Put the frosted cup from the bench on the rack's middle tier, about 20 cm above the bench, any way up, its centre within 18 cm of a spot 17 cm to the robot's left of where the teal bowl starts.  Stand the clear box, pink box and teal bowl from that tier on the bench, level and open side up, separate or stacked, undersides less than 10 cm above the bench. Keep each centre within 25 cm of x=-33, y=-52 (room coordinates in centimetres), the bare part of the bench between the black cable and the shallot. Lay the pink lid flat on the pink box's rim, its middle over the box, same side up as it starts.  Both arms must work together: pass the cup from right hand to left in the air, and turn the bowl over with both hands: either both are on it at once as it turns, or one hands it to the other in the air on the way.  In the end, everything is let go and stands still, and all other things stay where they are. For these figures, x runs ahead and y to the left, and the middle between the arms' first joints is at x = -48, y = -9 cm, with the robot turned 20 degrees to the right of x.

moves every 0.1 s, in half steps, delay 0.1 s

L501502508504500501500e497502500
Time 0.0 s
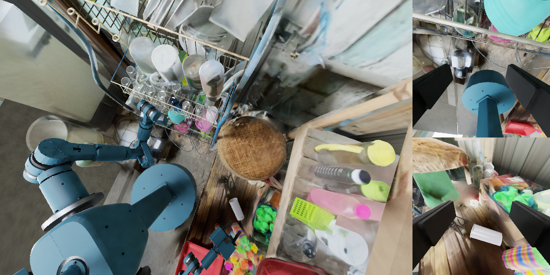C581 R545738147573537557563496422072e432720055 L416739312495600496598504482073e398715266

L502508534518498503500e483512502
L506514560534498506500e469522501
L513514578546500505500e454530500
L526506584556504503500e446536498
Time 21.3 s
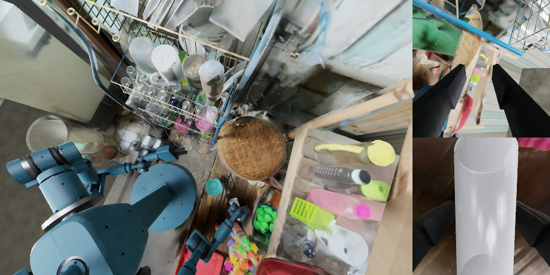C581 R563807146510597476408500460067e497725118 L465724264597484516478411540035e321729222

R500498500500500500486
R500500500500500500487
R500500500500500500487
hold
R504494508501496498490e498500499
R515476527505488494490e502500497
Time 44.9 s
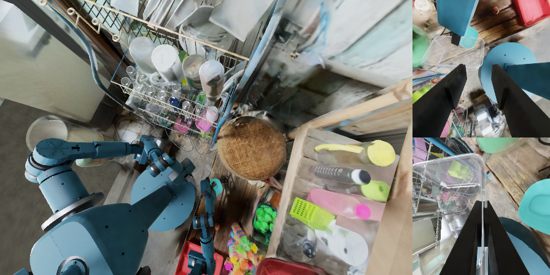C581 R502763213497580560549553431002e500724096 L471724221520590461431485429033e408708275

R557606289488496466499e451482295
R538582287486490466499e453458305
R523558300483484469499e460440325
R510536331485482473499e469434357
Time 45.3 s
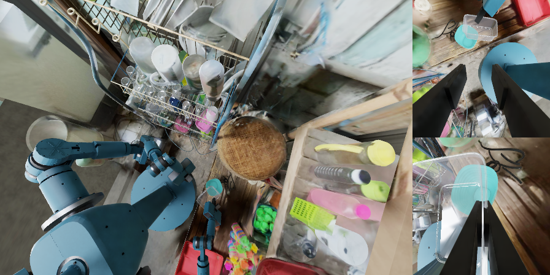C581 R514783166516583553566531432002e491719054 L471724221520590461431485429033e408708275

R501520372489484479499e478440394
R496510424493488490499e489460439
R498504470497494498499e497484478
R500500493
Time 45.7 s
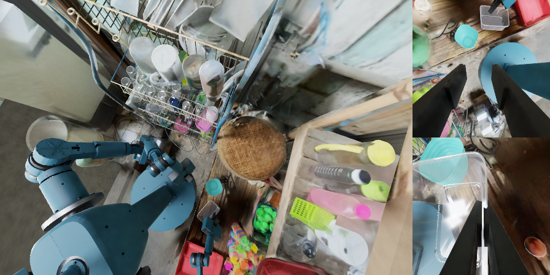C581 R515786148520584550574521436002e487710037 L471724221520590461431485429033e408708275

hold
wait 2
R501526498498502499499e494508508
R503584490492502497499e484522521
R499624479485500496499e478530531
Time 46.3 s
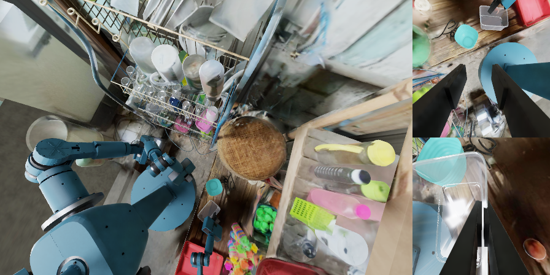C581 R516790148521584550574519436002e487711037 L471724221520590461431485429033e408708275

R493600482488500499499e484524528
R495542494e493510512
R498508499
hold
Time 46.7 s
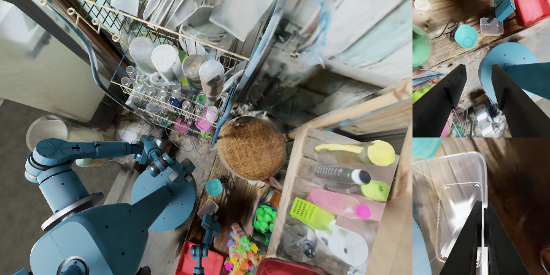C581 R514806144521587544575514435002e484715041 L471724221520590461431485429033e408708275

hold
hold
R500500500500500500540
R500500500500500500540
R500498500500500500529
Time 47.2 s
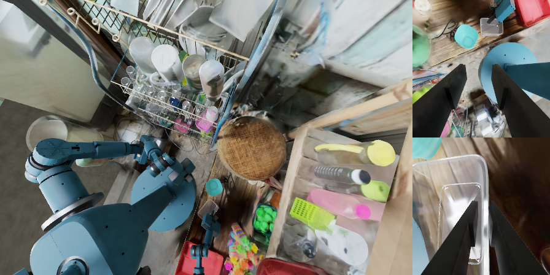C581 R514806144521587544575514435027e484715041 L471724221520590461431485429033e408708275

R500500500500500500513
hold
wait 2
R502480501499496494500e494498495
R504442501498490483500e479496484
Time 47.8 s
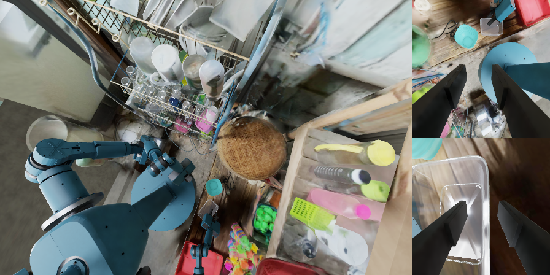C581 R515805145522587544575514435041e483715041 L471724221520590461431485429033e408708275

R506434499499490482500e475494483
R501468498500496493500e487496490
R498494499
hold
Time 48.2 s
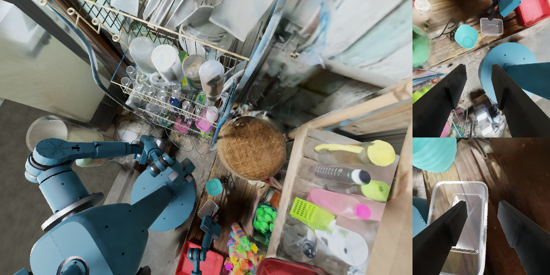C581 R515796145527585545579507439041e481714039 L471724221520590461431485429033e407708275

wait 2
L508500506500496500500e499500502
L524506524498482499500e493506502
L545512550498462496500e483514502
L560520576498444496500e476518504
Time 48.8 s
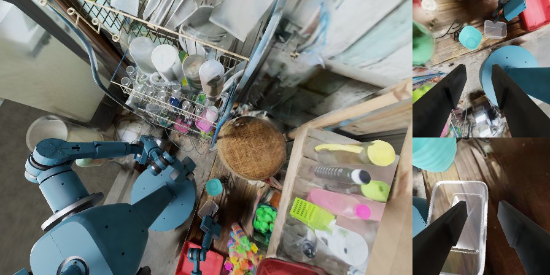C581 R515796145527585545579507439041e481714039 L475725225525589463438485423034e406709276

L569524604496430495500e470522507
L569528634496422492500e462526506
L558532661497416490500e458528505
L542532681501414488500e455528506
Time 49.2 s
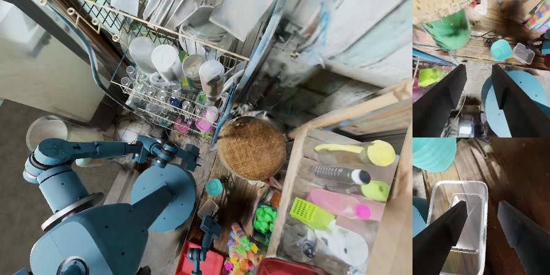C581 R515796145527585545579507439041e481714039 L491730254548586484494485401034e398714277

L523528692504414485500e454528505
L503524696505418484500e454526505
L482518691508424483500e455524503
L468512675511434483500e458520503
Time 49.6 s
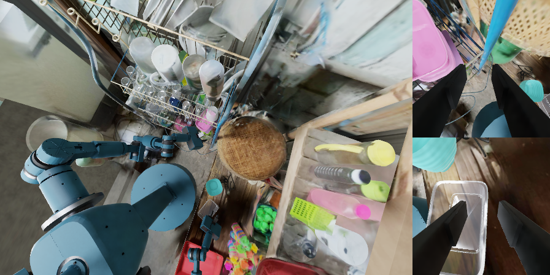C581 R515796145527585545579507439041e481714039 L494734291558580516546485412034e390719278

L460506651512444484500e460518502
L458502624510454487500e469514501
L464498589507468490500e477510500
L478498551506482495500e484506501
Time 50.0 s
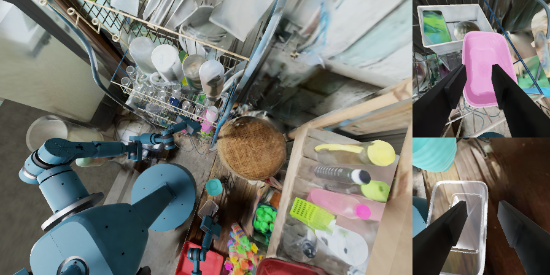C581 R515796145527585545579507439041e481714039 L485735323554571546576483437034e383722278

L491500518504494498500e493504500
hold
hold
hold
